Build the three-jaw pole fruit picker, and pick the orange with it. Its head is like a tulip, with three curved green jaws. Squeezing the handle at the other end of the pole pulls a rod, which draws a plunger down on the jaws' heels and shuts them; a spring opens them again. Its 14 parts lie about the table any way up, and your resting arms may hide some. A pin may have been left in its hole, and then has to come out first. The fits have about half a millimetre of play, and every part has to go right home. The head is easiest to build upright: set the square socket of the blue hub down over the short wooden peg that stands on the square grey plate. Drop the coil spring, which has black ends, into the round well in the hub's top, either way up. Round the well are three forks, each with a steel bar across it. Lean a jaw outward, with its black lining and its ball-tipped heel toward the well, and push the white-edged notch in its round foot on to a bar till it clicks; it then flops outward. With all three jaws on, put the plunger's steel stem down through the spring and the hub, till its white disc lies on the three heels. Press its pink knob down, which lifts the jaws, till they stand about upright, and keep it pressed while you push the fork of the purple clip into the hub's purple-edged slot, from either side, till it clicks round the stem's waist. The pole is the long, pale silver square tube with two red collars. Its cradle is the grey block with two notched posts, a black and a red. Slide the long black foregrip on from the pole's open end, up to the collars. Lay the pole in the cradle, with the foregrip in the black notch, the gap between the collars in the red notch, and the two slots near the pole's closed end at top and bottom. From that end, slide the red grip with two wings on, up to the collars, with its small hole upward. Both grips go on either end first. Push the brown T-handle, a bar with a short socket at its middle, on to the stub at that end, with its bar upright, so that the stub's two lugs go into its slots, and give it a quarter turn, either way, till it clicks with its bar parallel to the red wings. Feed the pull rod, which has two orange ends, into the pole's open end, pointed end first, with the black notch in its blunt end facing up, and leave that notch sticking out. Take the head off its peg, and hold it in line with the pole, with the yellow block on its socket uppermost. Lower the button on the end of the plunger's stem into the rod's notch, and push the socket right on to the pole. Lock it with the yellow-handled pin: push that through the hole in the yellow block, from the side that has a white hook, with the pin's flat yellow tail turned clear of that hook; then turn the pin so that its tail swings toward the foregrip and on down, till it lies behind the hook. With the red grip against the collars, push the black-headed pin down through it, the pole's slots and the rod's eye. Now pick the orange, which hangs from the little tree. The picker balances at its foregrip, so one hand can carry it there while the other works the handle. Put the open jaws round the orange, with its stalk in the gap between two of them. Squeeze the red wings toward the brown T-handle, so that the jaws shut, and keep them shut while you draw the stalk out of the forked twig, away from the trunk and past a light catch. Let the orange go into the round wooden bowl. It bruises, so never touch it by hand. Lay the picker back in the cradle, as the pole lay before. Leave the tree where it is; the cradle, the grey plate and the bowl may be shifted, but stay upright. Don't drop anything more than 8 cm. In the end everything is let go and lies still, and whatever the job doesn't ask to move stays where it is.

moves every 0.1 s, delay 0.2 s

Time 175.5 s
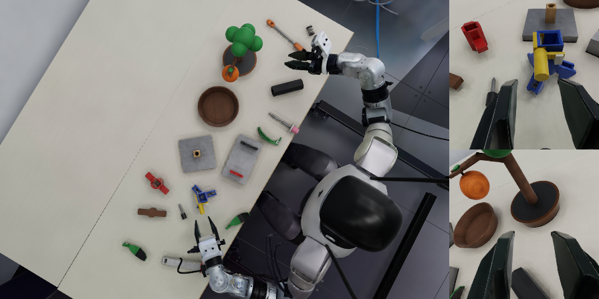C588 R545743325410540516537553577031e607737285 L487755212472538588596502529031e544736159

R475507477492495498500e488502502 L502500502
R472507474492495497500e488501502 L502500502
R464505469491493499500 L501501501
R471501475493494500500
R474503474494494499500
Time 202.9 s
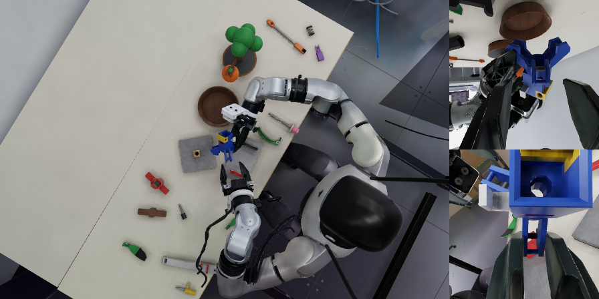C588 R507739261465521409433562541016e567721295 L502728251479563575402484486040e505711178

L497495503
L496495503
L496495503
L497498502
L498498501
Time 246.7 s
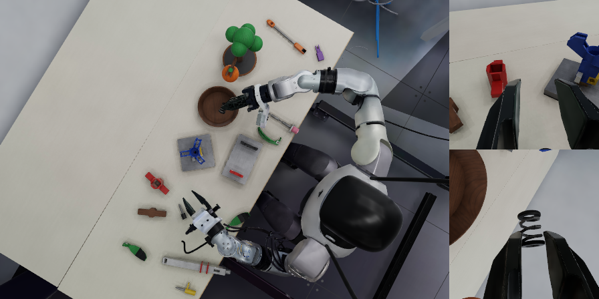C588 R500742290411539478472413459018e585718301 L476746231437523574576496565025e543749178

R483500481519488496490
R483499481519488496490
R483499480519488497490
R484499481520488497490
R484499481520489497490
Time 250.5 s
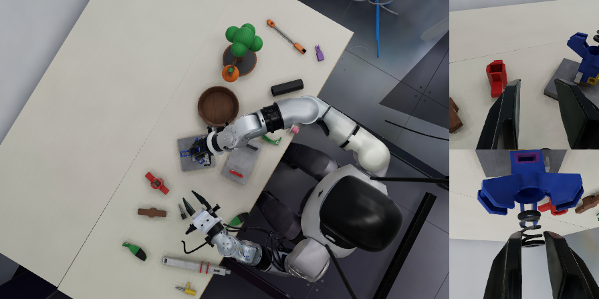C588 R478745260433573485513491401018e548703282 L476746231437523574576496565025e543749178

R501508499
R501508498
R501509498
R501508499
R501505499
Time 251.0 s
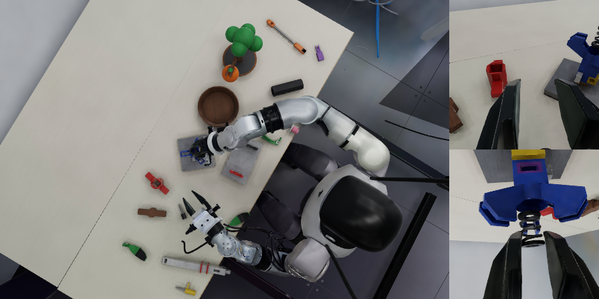C588 R479747260433573486512492401018e548704282 L476746231437523574576496565025e543749178

R501503499
R501503499
R501503499
R501503499
R501502500
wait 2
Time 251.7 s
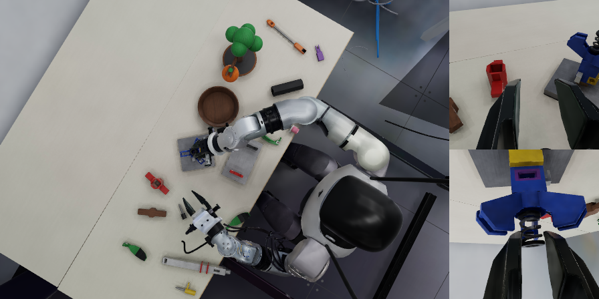C588 R479749260433573485513491401018e548705282 L476746231437523574576496565025e543749178

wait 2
R500500500500500500514 L507501503495506503500
R500500500500500500507 L515502506490513505500
L520503510487517506500
L522502511487518506500
R505495501 L522503511487518507500
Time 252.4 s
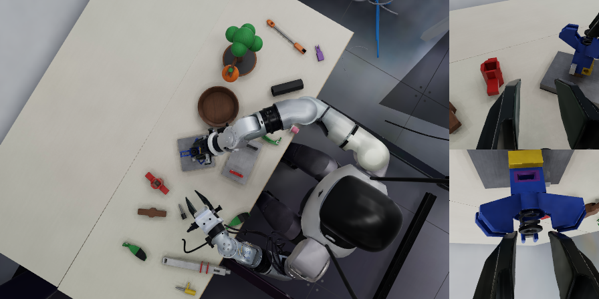C588 R479749260433573485513491401026e548705282 L479747232443527578581503558025e543748175

R510490503 L522503510487518507500
R514485501 L521502509487518507500
R515484499 L521502509487517507500
R510489495 L520502508487517507500
R505493494 L520502508487517508500
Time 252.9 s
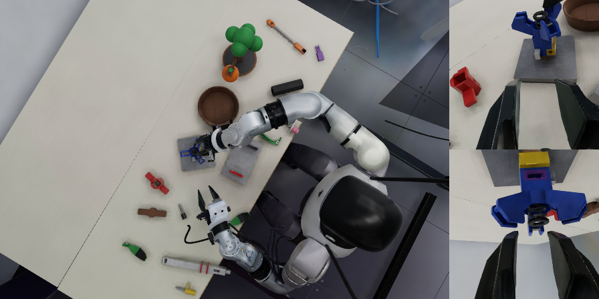C588 R482746262433573487512493401025e550704285 L490749235463539584593521531025e539743168

R501497495 L519502507488518508500
R501497496 L519502507488518508500
R500497497 L520503507488518508500
R500497497 L520503506488517508500
R500498499 L521503505488517507500
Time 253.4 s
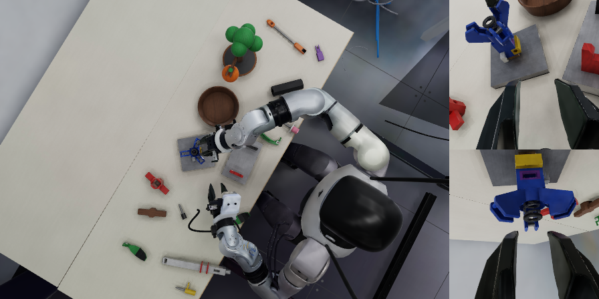C588 R484744262434573486513492401025e552703287 L499751237481553583594534500025e533737164

L520503505488518507500
L520504504488518507500
L520505503488517507500
L520504504489518508500
L519503504489518509500
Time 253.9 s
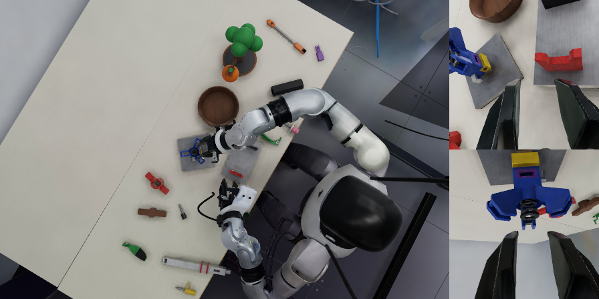C588 R484744261434573485513491401025e552703287 L508753239497566575585541467025e526731164

L517504505489518509500
L517504506489517509500
L516506508489517508500
L516507508489517508500
L515509510490518508500
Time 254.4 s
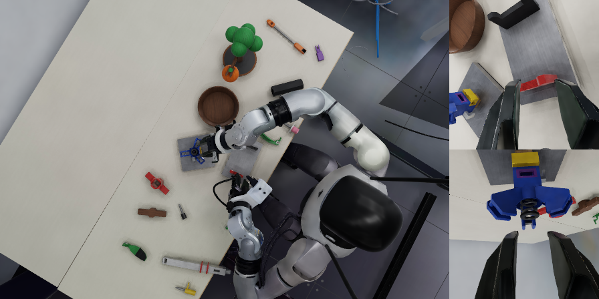C588 R484744261433573485513491401025e552703287 L517754241508578563566543438025e517727169

L516511511490518508500
L516511513489518509500
L515511513489517509500
L514511513489516510500
L513512512489515510500
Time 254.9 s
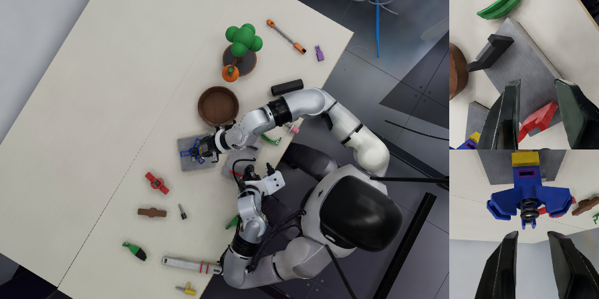C588 R484744261433573485513491401025e552703287 L526757246514588545535538414025e509725184

L512509514490515512500
L511508515490515512500
L509507517490515513500e494481546
L507507517490515514500e497477546
L506508518489514513500
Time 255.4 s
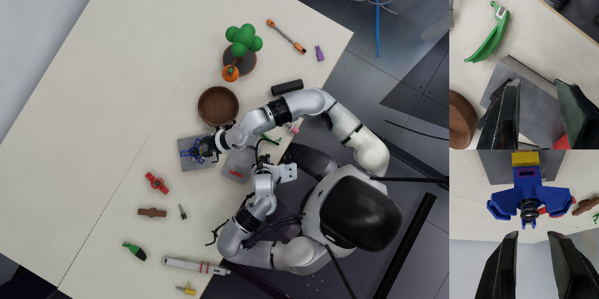C588 R484744261433573485513491401025e552703287 L532761251510595530507529405025e506724200

L507509519489513512500
L504507521489512512500
L501505520491510511500e512477537
L500503518492508509500e512476531
L499503515494505507500
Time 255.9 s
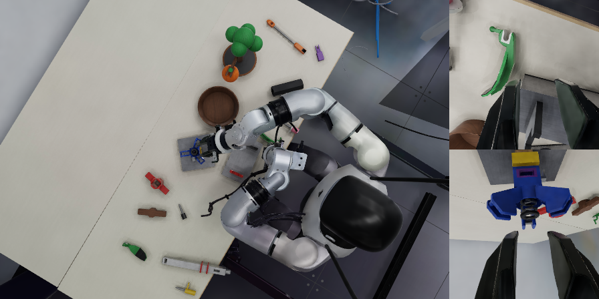C588 R484744261433573485513491401025e552703287 L536764258497599513480513403025e508716219

L501502513495504505500
L499499513497503505500
L499498513498503505500e510483515
L499498513498503504500e510482515
L500498512498503504500
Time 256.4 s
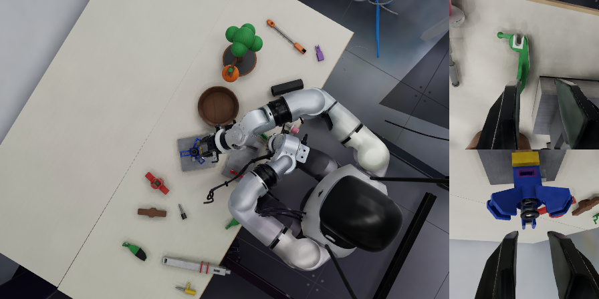C588 R484744261433573485513491401025e552703287 L536765263488599504469500405025e513710229

L501499510498502502500
L499497509
L498496507
L498495507
L499495507
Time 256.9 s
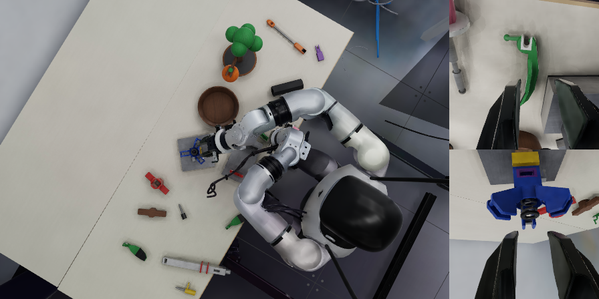C588 R484744261433573485513491401025e552703287 L537766265484599500465495407025e516707233

L499495507
L500496505
L500497504
L500498502
hold
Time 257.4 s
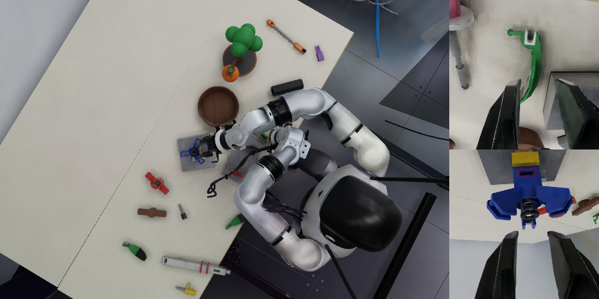C588 R484744261433573485513491401025e552703287 L536765266484599501465496406025e516706233

hold
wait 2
L499506500497497501500
L499512500495495502500
L497515500493494503500
L496511498495495502500e508498507
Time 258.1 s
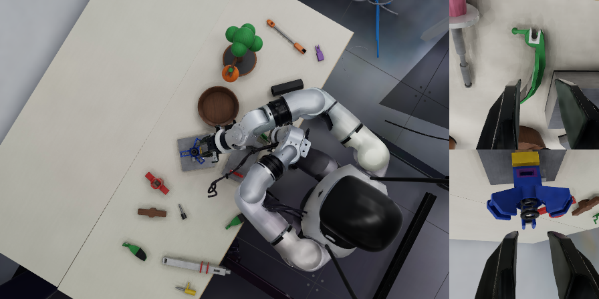C588 R484744261433573485513491401025e552703287 L537765267484599501466495406025e517706234

L496509497496497502500e505496505
L497509496497499501500
L497511497
L497511498
L498511498499499500500
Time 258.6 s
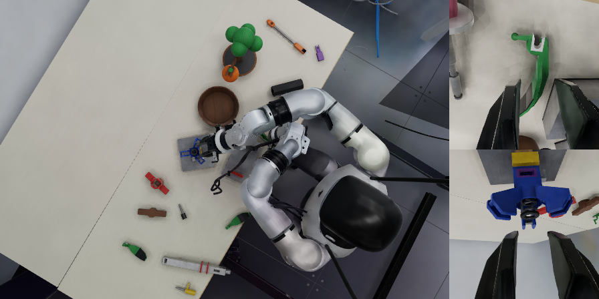C588 R484744261433573485513491401025e552703287 L536769267481598495471489405025e520707237

L498509498
L498506498e503498502
L499504498e503496503
L499503497498500501474
L499503497498499501474
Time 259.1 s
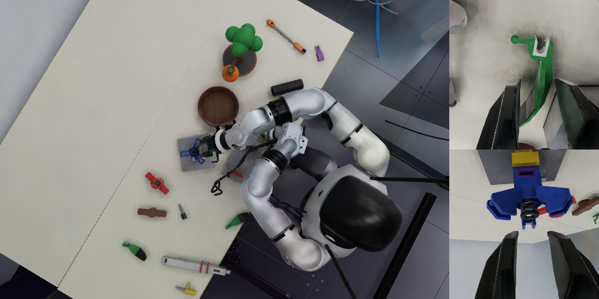C588 R484744261433573485513491401025e552703287 L536772267481598494471489405025e521708237

L498502499499499501488
L498502499499500500491
L499502499499500500491
L499502498500500500491
L499502498
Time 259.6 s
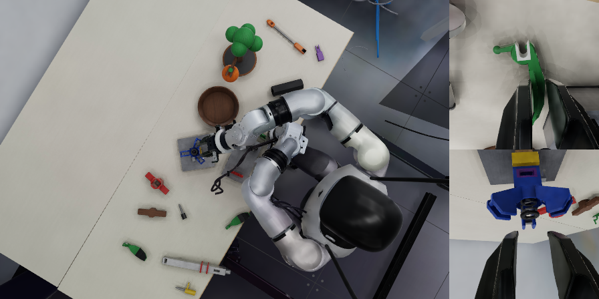C588 R484744261433573485513491401025e552703287 L536772267481598493471488405009e521707237

L499502498
L498502499
L498502499
L499502498
L499502498
L499502498
L498502499
R508488502 L499488497
R517477504 L500475495501500501491
R523469503 L501466487507504502491
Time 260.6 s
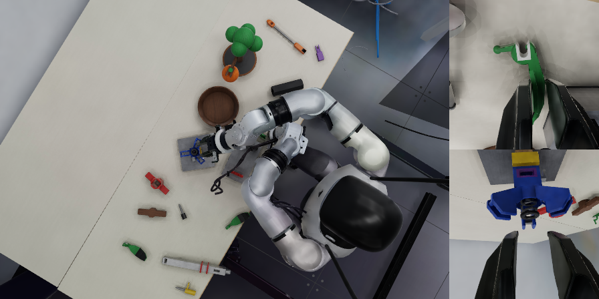C588 R484743262433573485513492401025e552703288 L535772267481598494471489405009e520706237

R525468500 L504466480514508502491
R517480497 L500470476517512501491
R508492497 L497473478519513501491
R502499496 L493479481518515500491
L490483484518517501491
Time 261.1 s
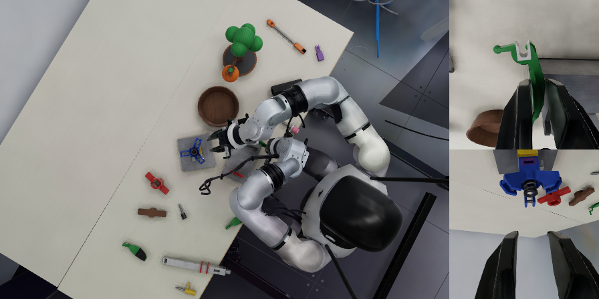C588 R492732264433573486512492401025e558698293 L533759259478597509464501407009e512697229

L484489488517517503491
L481493491516517505491
L473494493517514508491
L467495493518511509491
L481497495512508506491
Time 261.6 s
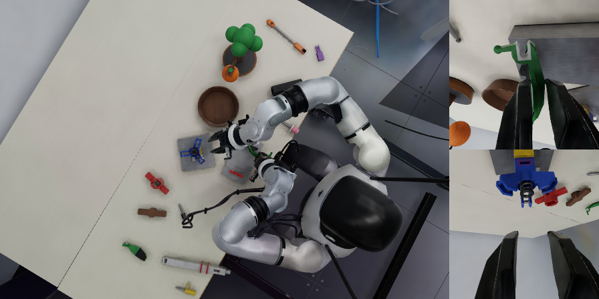C588 R492732263433573485513491401025e558698293 L523754254479590539447523418009e503691211

L482496495512507504491
L477494495515506503491
L465493492519505504491
L466496492519507505491e509509452
L479499495512506504491e507508470
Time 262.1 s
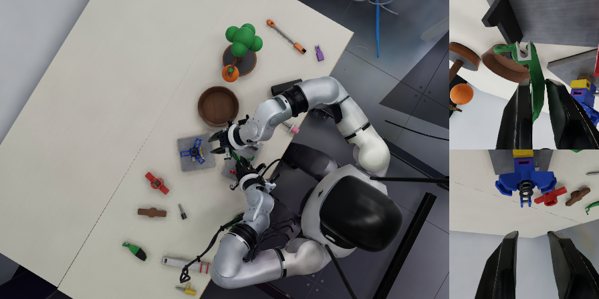C588 R492732263433573485513491401025e558698293 L509751252476575562439538430009e502690193

L479498498513505504491
L473493503517505505491
L475496499513502505491
L476492501513502506491
L475487504516503507491
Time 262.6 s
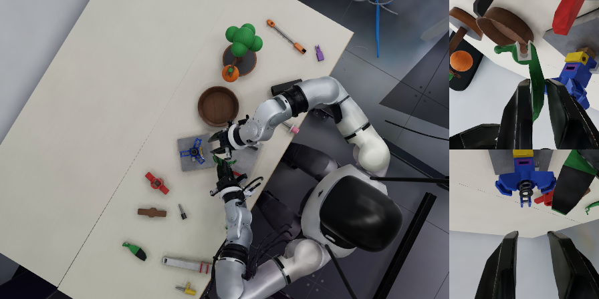C588 R492732263433573485513491401025e558698293 L496750251476557578434549444009e505693180

L466481505519504509491
L466476508519506510491
L464476509517506510491
L461480508516504509491
L461484506513503508491
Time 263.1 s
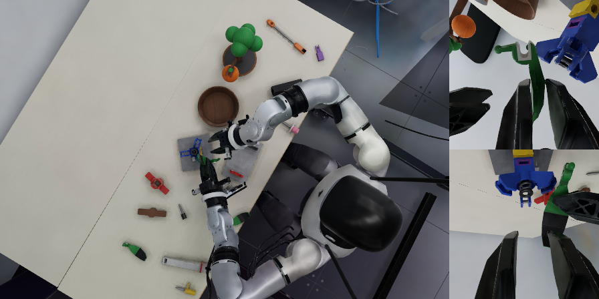C588 R492732263433573485513491401025e558698293 L484745254477534591425553461009e505696179

L462488503512501507491
L466491502511500507491
L471494501510499506491
L474493500509499505491
L478492500508499505491
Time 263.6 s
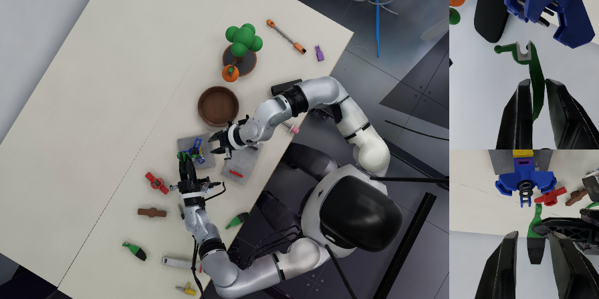C588 R492732263433573485513491401025e558698293 L470742257480516597418551475009e502701185

L481493499506499504491
L487497500504499503491
L491500500504499504491
L493502501504499504491
L493502500504499505491
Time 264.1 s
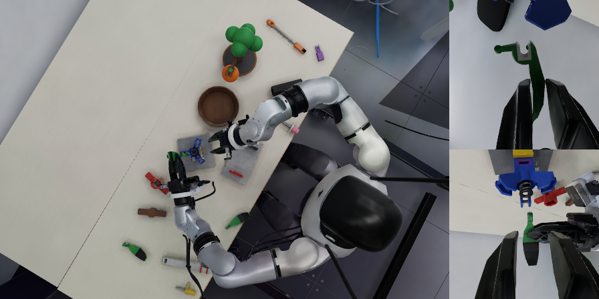C588 R492732263433573485513491401025e558698293 L463741258481507598415549480009e501706189

L492501500504499505491
L493499499503499504491
L494496499502499503491
L495495499
L496496499
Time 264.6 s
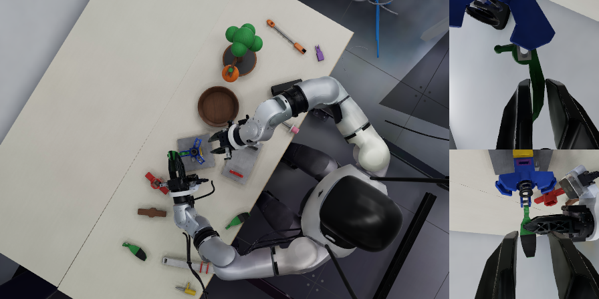C588 R492732263433573485513491401025e558698293 L462744259481503598413546482009e501711192

L497496499
L497496499
L497497499
L498497500
L498498500
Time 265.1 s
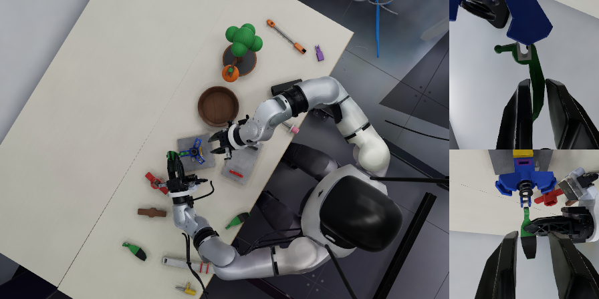C588 R492732263433573485513491401025e558698293 L462744258481502598413545482009e501711192

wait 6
L501500501499501499491
L501501501498502497491
L502504501498502497491
L502506499498502498491
L503507499
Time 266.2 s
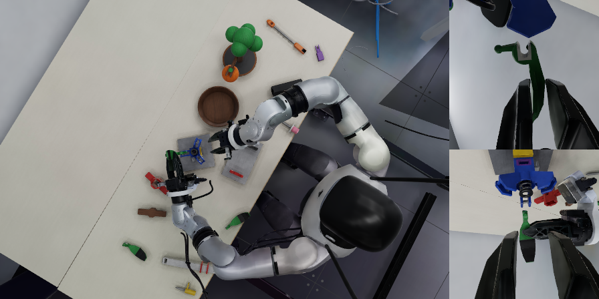C588 R492732263433573485513491401025e558698293 L461742259482502598413546483009e501711192

L505510500
L505510500
L505510500
L505511500
L505510500
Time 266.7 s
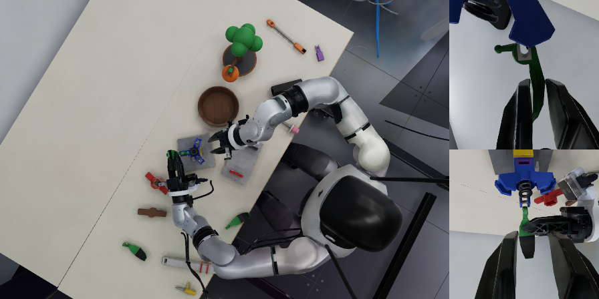C588 R492732263433573485513491401025e558698293 L462744259483503598413546484009e501711192

L504509500
L505510500
L505510500
L505509500
L505509500
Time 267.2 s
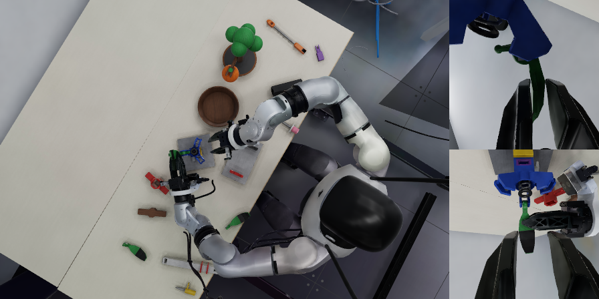C588 R492732263433573485513491401025e558698293 L463746259482502598413546483009e501713193

L505509500498501498491
L505509500498501497491
L505509500498501497491
L504508500498501497491
L503506500
L502503500
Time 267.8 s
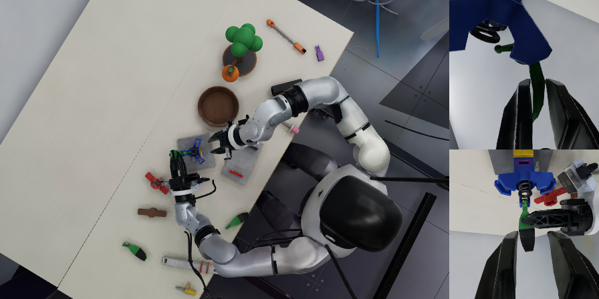C588 R492732263433573485513491401025e558698293 L463747259482502598413546483009e502713193

L501503500
L502501499
L502500499500500500491
L501500499500500500514
L501500500500500501509
L501499500500500501506
L497493500
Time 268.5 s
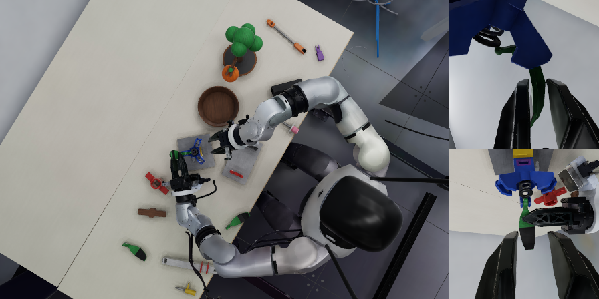C588 R492732263433573485513491401025e558698293 L464748259483504598414548483015e502713193

L496492499
L496493499
L497494500
L497495500
L502497486
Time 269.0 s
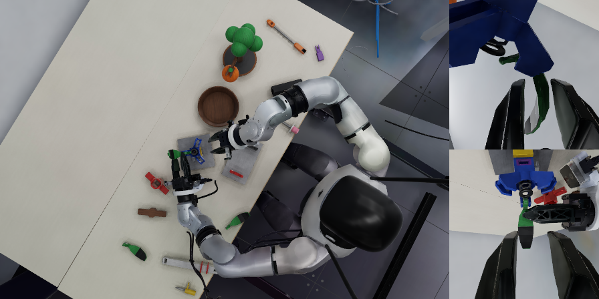C588 R492732263433573485513491401025e558698293 L465748259483504598414548483018e502713192

L506499472500499500500
L514504472496497493522
L519509480492494486522
L522512485489492482513
L524514486488492481500
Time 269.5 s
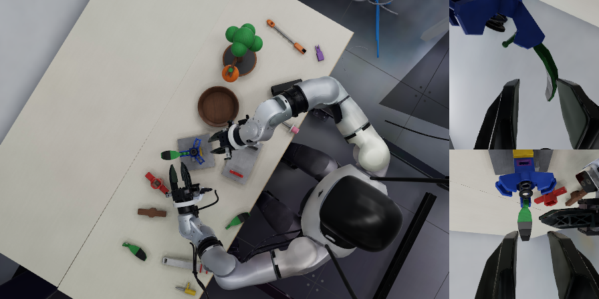C588 R492732263433573485513491401025e558698293 L465747250478506597415548478033e503709185

L525516486488492480500
L525516486488492480500
L525516486488491480500
L525516486488491480500
L525516485488492480500
